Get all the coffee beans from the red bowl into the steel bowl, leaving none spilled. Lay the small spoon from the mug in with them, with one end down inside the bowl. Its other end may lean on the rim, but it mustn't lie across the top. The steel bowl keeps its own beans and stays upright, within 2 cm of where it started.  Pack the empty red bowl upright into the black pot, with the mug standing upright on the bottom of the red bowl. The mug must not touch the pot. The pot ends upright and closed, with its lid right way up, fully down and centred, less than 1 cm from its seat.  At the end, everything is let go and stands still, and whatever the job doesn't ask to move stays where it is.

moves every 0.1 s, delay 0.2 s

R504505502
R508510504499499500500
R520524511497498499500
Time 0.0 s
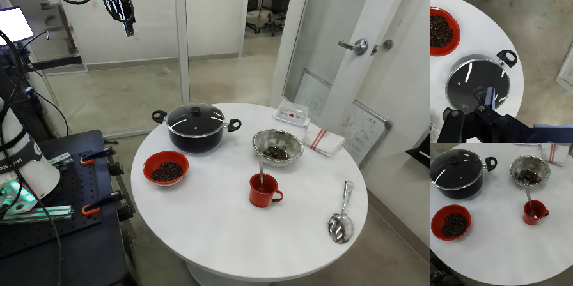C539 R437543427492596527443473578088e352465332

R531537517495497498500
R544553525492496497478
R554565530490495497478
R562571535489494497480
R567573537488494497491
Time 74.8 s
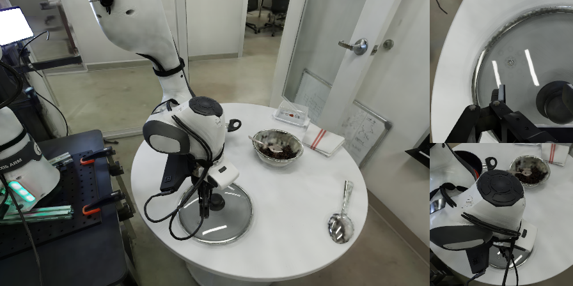C539 R497646352499600498501502600066e439485361

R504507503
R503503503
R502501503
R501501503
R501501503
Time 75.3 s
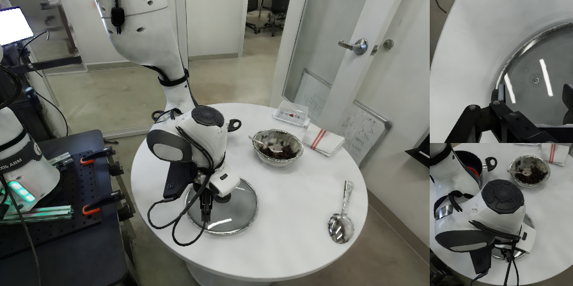C539 R498651352499600498501502600066e442490360

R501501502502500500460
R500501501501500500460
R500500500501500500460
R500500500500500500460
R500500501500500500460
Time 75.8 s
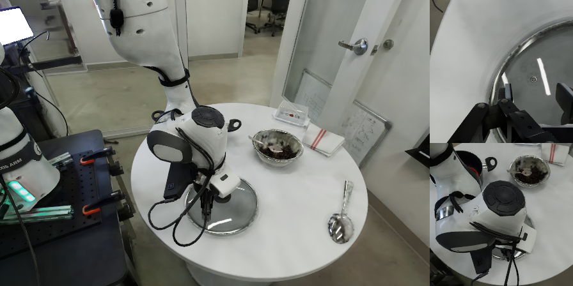C539 R499651352500600500501500600048e443490359

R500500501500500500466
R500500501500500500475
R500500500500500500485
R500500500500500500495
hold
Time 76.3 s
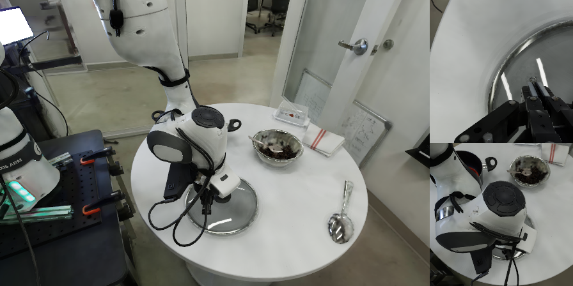C539 R499651352500600500501500600002e443490358

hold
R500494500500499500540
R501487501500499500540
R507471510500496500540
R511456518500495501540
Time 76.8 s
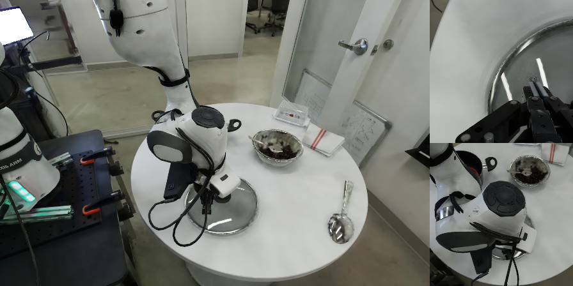C539 R499651352500600500501500600012e442489359

R517443531499492501540
R520435539499491502536
R518440539499492502527
R515449534499494503518
R508464521498497503509
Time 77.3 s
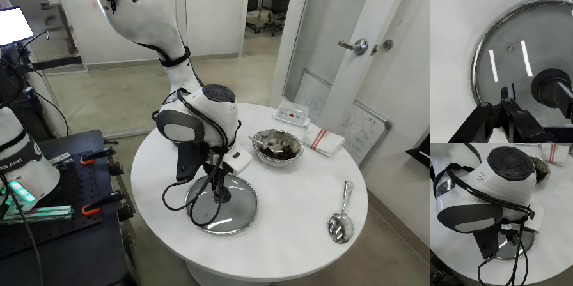C539 R507638361502600501493499600053e437484362

R503475510498498503500
R498486502497500503500
R495491497497500503500
R493493496497501503500
R493493496497501503500
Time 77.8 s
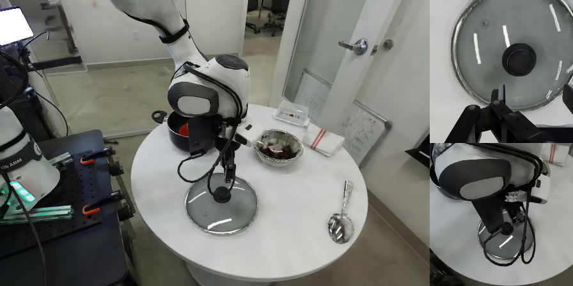C539 R512628370502600502488498599066e431479365

R493493497498501503500
R494493497498501503500
R495493498
R497494499
R498496500
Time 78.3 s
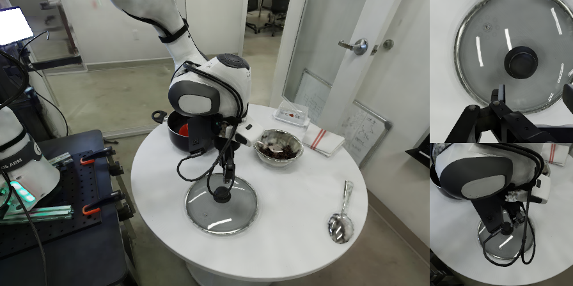C539 R511627369500600501488499599066e431479365

R498499500
hold
R498502499
R498502500
R498502500
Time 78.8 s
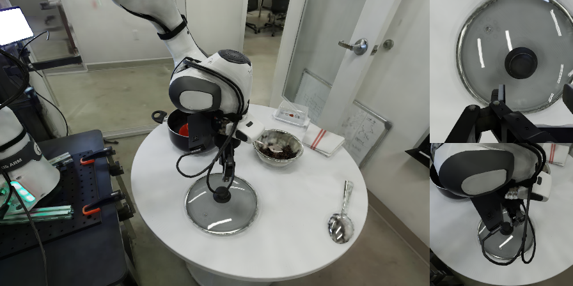C539 R511626369499600500489500599066e430478365

R498502500
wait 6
R502505500
R502511500
R503526501
R504542501
R504554501
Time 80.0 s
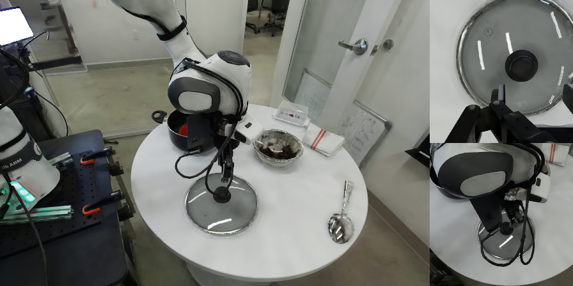C539 R510627369498600500489500599066e431479366

R506561501
R509556501
R512550501
R513538501
R513528502
